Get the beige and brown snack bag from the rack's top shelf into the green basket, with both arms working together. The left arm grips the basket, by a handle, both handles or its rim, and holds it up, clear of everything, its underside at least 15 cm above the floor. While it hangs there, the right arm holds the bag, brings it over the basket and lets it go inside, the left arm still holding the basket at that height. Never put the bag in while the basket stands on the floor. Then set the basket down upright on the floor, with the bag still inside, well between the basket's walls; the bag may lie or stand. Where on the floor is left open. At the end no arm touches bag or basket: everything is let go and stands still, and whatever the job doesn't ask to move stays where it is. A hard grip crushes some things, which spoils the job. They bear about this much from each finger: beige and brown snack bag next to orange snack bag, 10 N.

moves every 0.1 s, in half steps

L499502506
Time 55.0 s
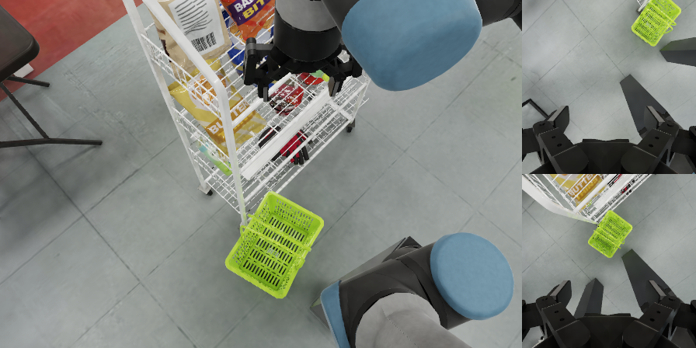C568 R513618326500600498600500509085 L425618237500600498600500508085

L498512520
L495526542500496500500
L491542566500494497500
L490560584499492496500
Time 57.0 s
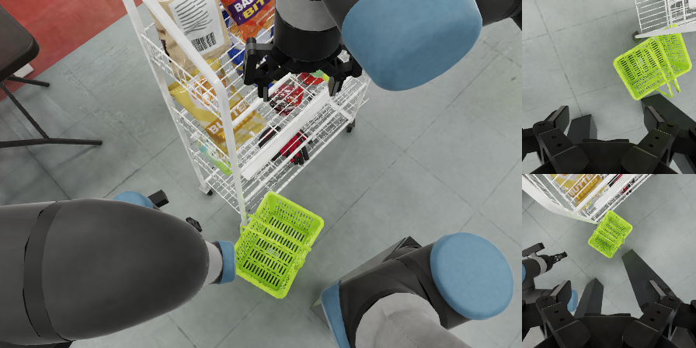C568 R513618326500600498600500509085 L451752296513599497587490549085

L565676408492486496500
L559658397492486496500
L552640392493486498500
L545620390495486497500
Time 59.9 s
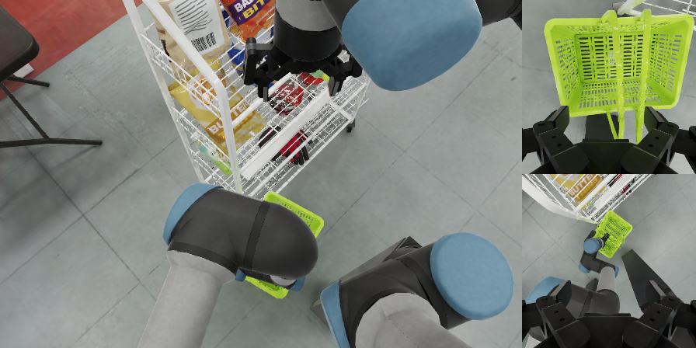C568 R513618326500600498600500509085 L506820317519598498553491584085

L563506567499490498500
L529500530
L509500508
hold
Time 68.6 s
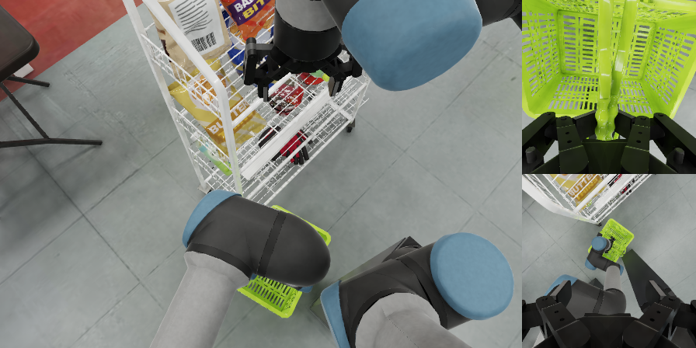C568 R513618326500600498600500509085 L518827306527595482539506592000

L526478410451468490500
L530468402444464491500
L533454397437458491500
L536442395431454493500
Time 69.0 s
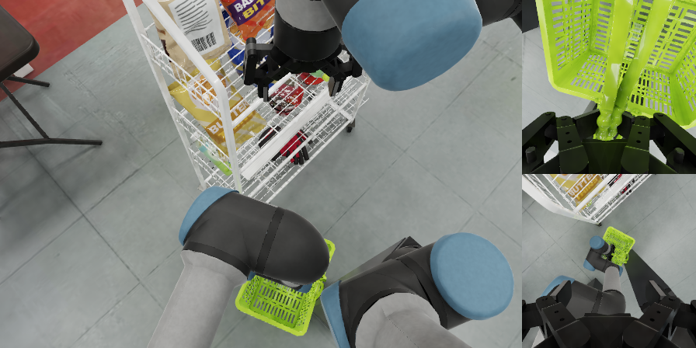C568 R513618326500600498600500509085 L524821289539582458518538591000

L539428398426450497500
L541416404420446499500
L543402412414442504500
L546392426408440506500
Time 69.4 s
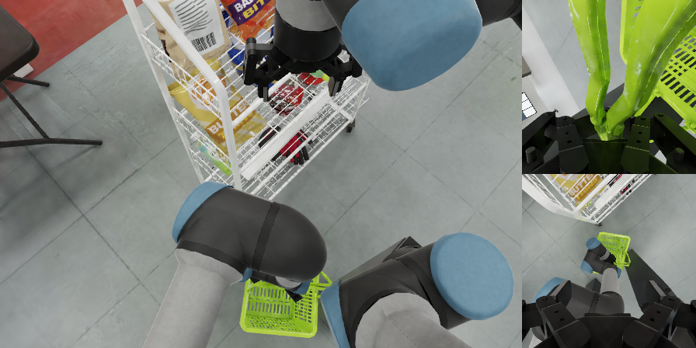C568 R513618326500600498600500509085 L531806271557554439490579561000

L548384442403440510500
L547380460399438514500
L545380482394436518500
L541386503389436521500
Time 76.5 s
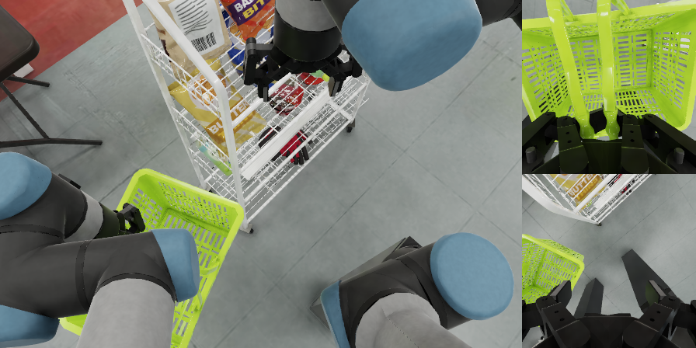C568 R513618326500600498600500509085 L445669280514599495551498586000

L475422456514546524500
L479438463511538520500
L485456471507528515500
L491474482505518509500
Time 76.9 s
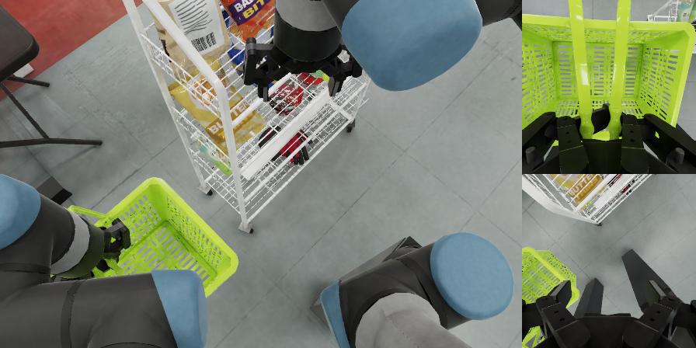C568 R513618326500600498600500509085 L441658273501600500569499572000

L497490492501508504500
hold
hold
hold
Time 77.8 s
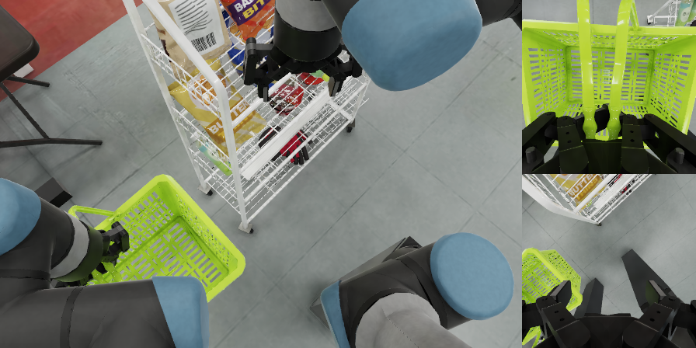C568 R513618326500600498600500509085 L441658273500600500571500571000

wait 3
R496500508501502502500
R484502528504510505500
R466504557509520508500
R449508587513530513500
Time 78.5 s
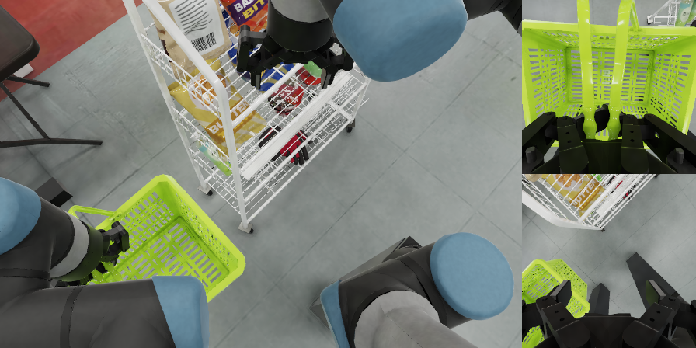C568 R510618332497600502600503501085 L441658273500600500571500571000

R435510611515536516500
R425514628515542522500
R418516639515546526500
R415520644516550530500
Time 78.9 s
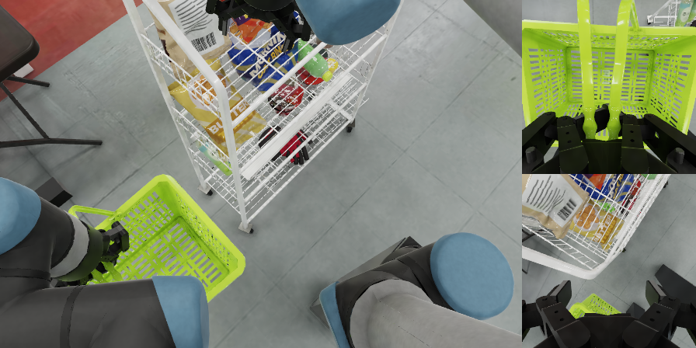C568 R496621355485598514595518475085 L441658273500600500571500571000

R412522644515550532500
R416526638513548533500
R420528627510544533500
R427528614509540534500
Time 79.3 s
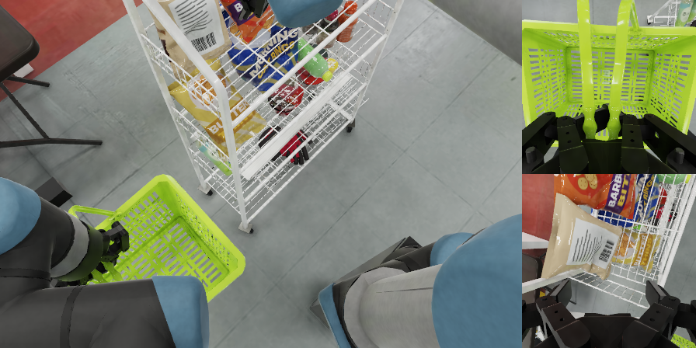C568 R481626380472592529578539451085 L441658273500600500571500571000

R436526597506534531500
R447522578504528528500
R462518558503522520500
R475510535501514514500
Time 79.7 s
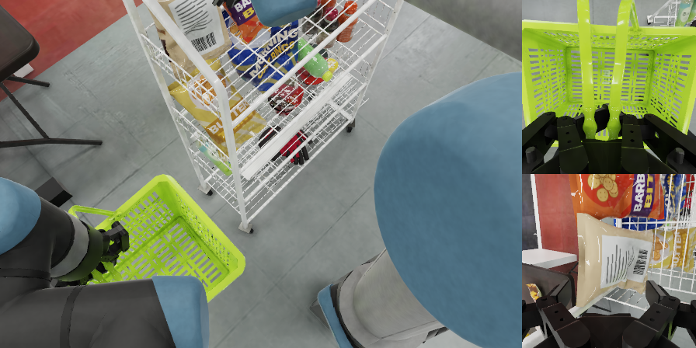C568 R472630394463585537561552441085 L441658273500600500571500571000

R490504516501506504500
R495500504
hold
hold
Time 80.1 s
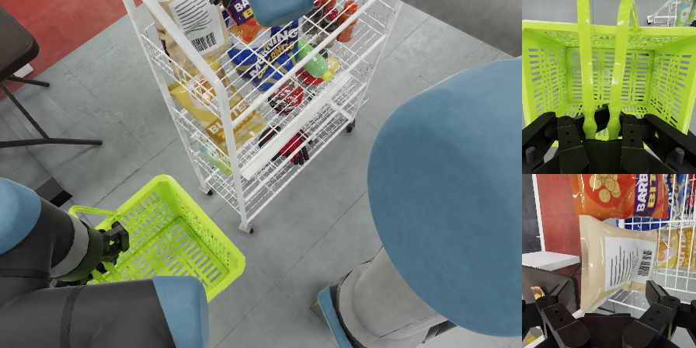C568 R472630395463585537560553440085 L441658273500600500571500571000

hold
R492506509
R484512515498498501500
R481514518
R482514516
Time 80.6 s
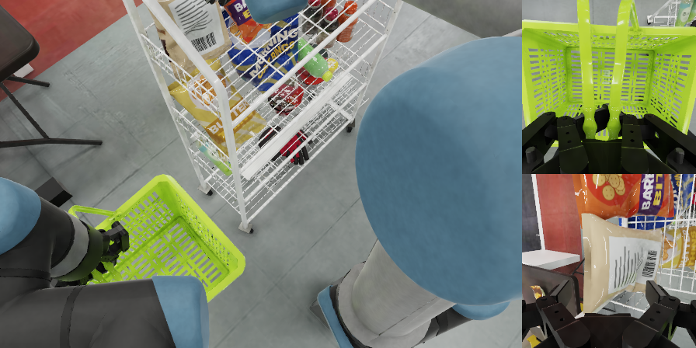C568 R469632397462585536560552440085 L441658273500600500571500571000

R481516518499498498500
R481518521
R479518519
R481518518499498498500
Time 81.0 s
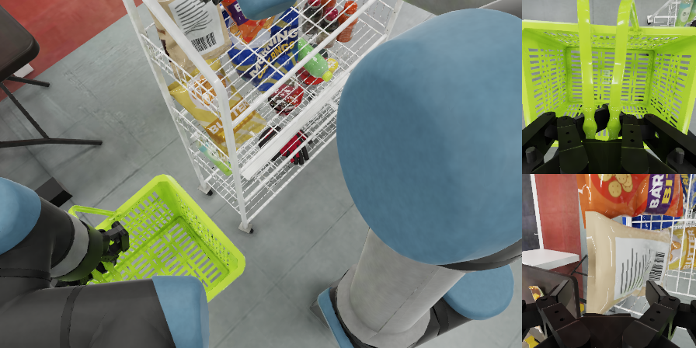C568 R466636400462586535561552440085 L441658273500600500571500571000

R479518519
R482516519
R484520515496498495500
R486524514495498494500
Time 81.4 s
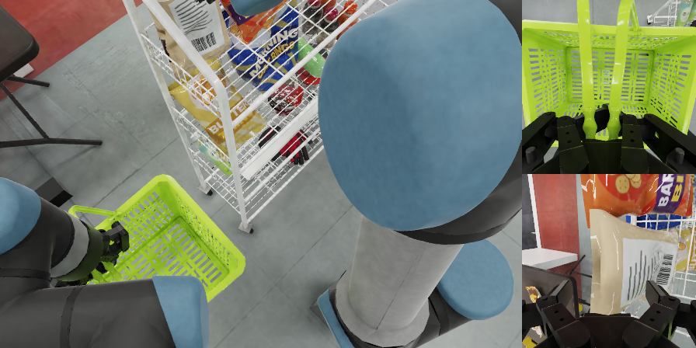C568 R463639404463587534563550440085 L441658273500600500571500571000

R487528513494498492500
R487528513494500492500
R489526512494500492500
R495528504490500490500
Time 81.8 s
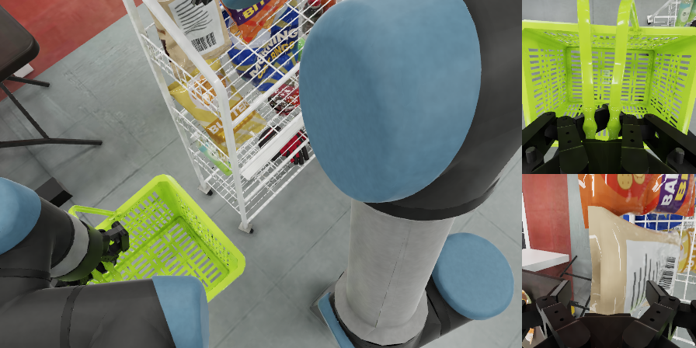C568 R460644406468590530565544438085 L441658273500600500571500571000

R505530496486498486500
R508532491484498482500
R508530491486500486500
R514524486487500487485
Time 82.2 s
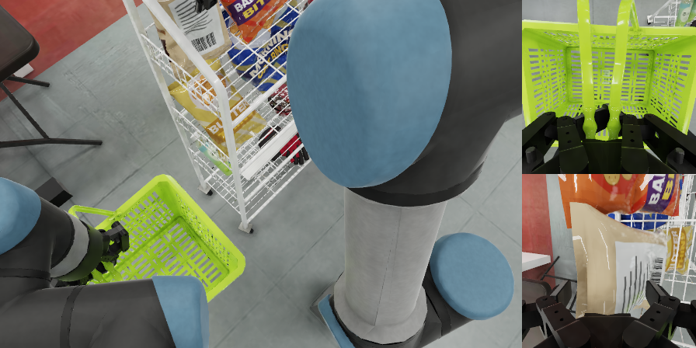C568 R462649405476595521569532435085 L441658273500600500571500571000

R521516481486500486485
R524512479486500483485
R524510479488500484500
R518508484491500489500
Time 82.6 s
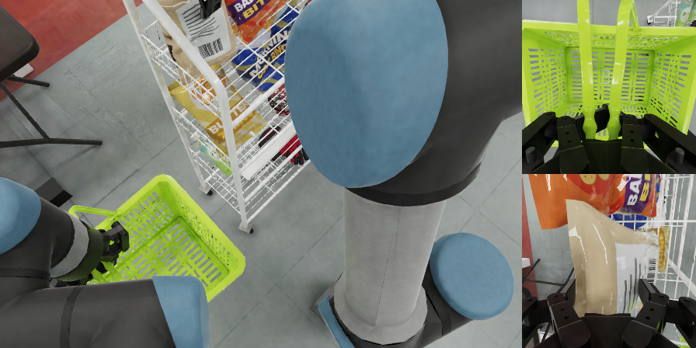C568 R466651401485598513571520433070 L441658273500600500571500571000

R518504484491500492500
R521500481490500490500
R525500477488500489500
R525498477490500487500
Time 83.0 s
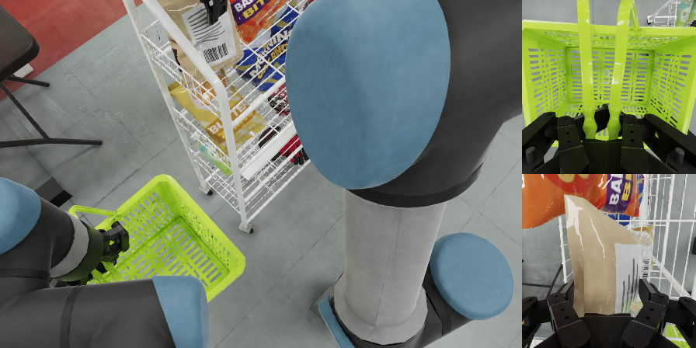C568 R469652397491599507572511431070 L441658273500600500571500571000

R522498480491500489500
R520496484493498491500
R517496486494498492500
R517496486495500494500
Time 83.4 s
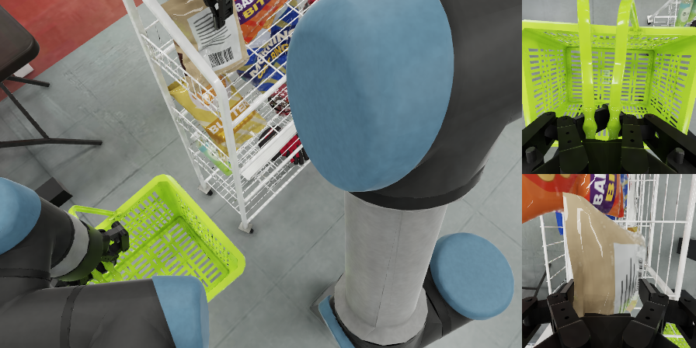C568 R473653394497600502573503432070 L441658273500600500571500571000

R516496488495500494500
R516496488495500494500
R514498489495500494500
R513498490495500494500
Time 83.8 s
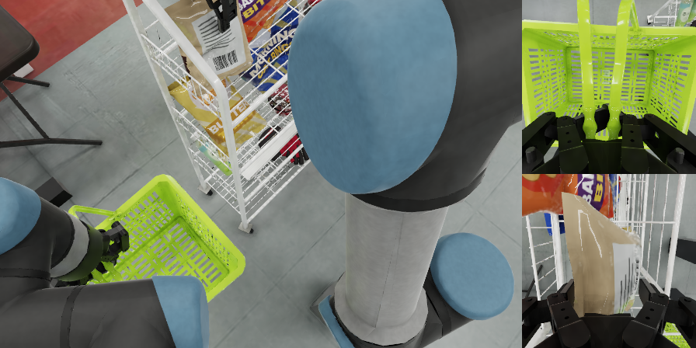C568 R475653392501600498573498431070 L441658273500600500571500571000

R511498491496500495500
R511498491496500495500
R508498491
R508498491498500497500
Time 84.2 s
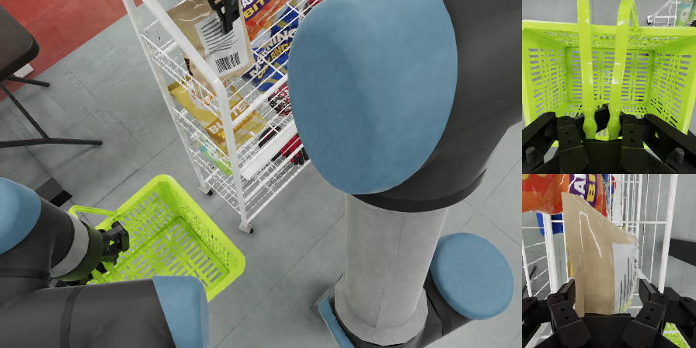C568 R477653391503600496573495432070 L441658273500600500571500571000

R508498494498500497500
R509500493
R506498495
R506498495498500497500
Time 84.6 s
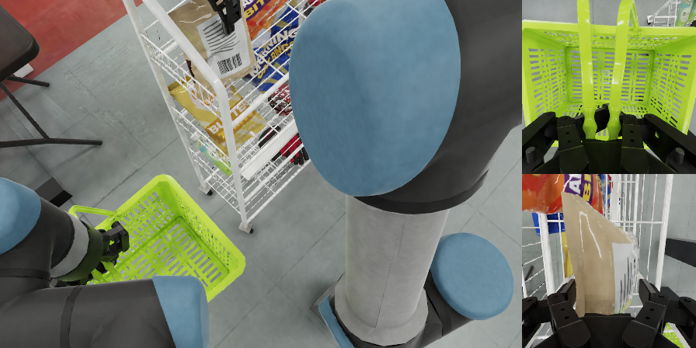C568 R478653390504600495573493432070 L441658273500600500571500571000

R506498495
R506500495
R506500495499500498500
R506500495
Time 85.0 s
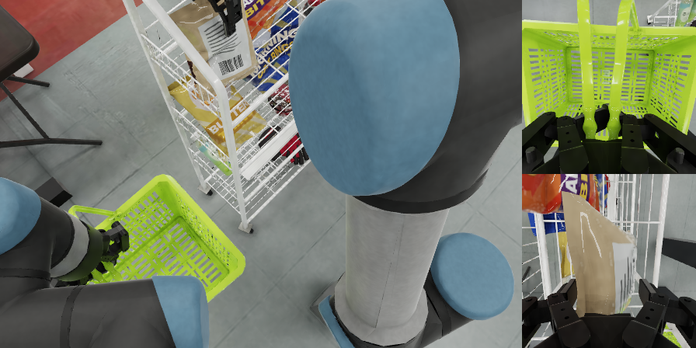C568 R478653389506600494573492432070 L441658273500600500571500571000

R506498495498500497500
R506498495
R508498497
R506500495498500497500
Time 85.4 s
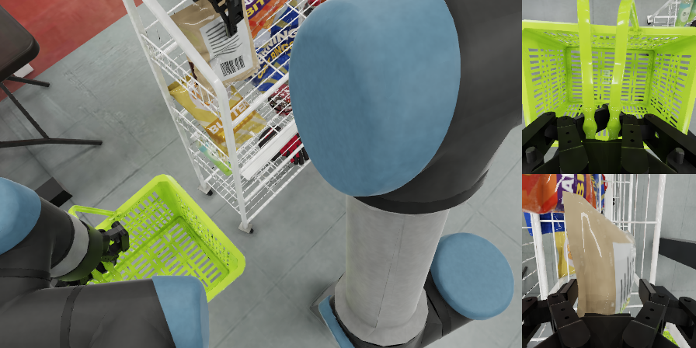C568 R479653389507599493572490432070 L441658273500600500571500571000

R506500495
R506500495
R505500496
R504500499
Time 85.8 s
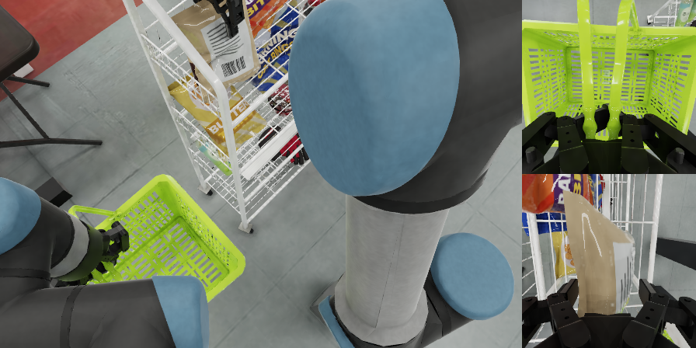C568 R480653388508599492572489432070 L441658273500600500571500571000

R504500499
R504500499
hold
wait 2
R500500500499500498481
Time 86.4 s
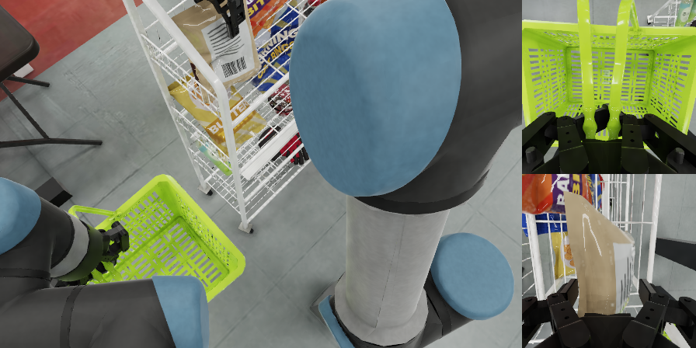C568 R480653388508599492572488432070 L441658273500600500571500571000

R500500500499500498481
R500500500500500500481
hold
hold
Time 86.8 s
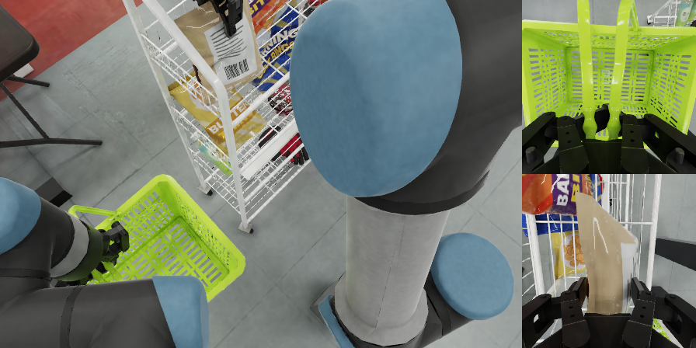C568 R480653388508599492572488432051 L441658273500600500571500571000

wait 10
R506490498
R510478497
R510478497
R515478496504500505500
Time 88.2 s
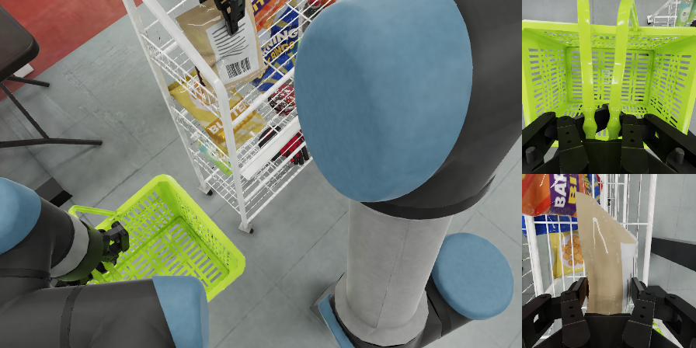C568 R481650387508599491572488432051 L441658273500600500571500571000

R519478495508500507500
R525474493509500508500
R524474491509500508500
R524474491509500508500
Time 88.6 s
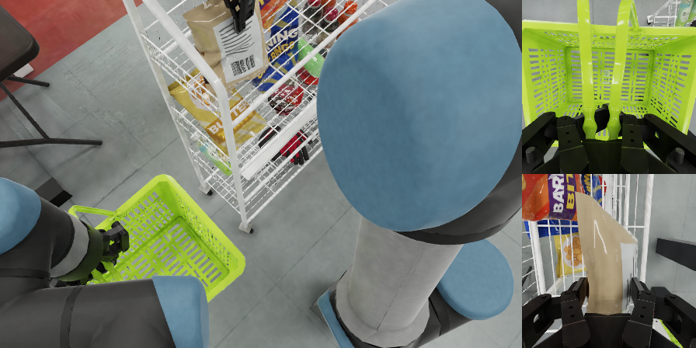C568 R485647386503600496573495431051 L441658273500600500571500571000

R521478494508500507500
R523480494507500505500
R525480493
R528476490504500505500
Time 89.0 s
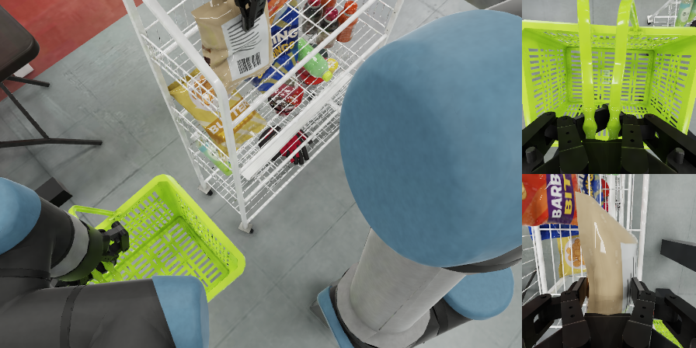C568 R489643385500600499573499431051 L441658273500600500571500571000

R527478492
R528478490504500505500
R527478492
R528478490504500502500
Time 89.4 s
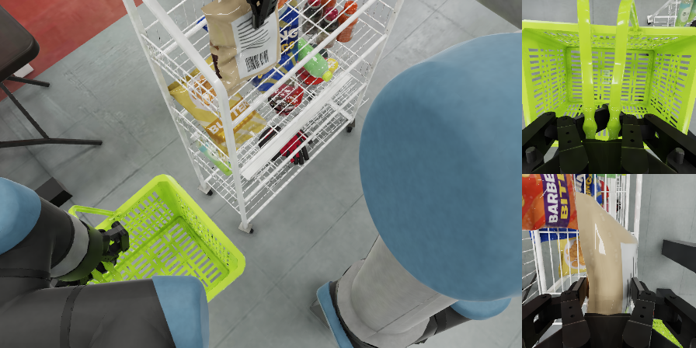C568 R494640383498600501573502431051 L441658273500600500571500571000

R523482494
R525482493504500502500
R525480493
R528478490
